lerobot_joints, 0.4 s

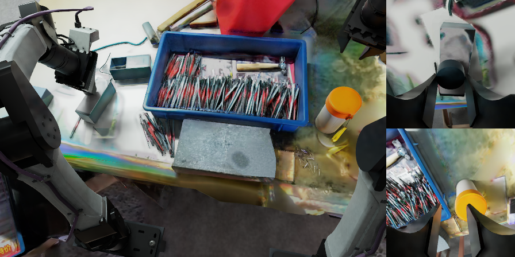R joints 1 123 135 -80 9 22, 451 -239 216, 38 -16 -91, -39 -92 0, 35. L joints 29 110 87 -51 12 36, 357 410 86, 34 -5 -94, -15 -99 0, 38. Camera -6 -10 693, 42 15 -90, 18 -98 -8
{"right_j1.pos": 1.0, "right_j2.pos": 122.7, "right_j3.pos": 135.0, "right_j4.pos": -80.0, "right_j5.pos": 9.4, "right_j6.pos": 21.9, "right_grip.pos": 40, "left_j1.pos": 28.9, "left_j2.pos": 109.7, "left_j3.pos": 86.6, "left_j4.pos": -50.6, "left_j5.pos": 11.9, "left_j6.pos": 35.5, "left_grip.pos": 44}

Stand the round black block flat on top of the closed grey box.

{"right_j1.pos": 1.0, "right_j2.pos": 122.7, "right_j3.pos": 135.0, "right_j4.pos": -80.0, "right_j5.pos": 9.4, "right_j6.pos": 21.9, "right_grip.pos": 42, "left_j1.pos": 28.9, "left_j2.pos": 110.5, "left_j3.pos": 82.5, "left_j4.pos": -47.2, "left_j5.pos": 11.7, "left_j6.pos": 35.5, "left_grip.pos": 0}
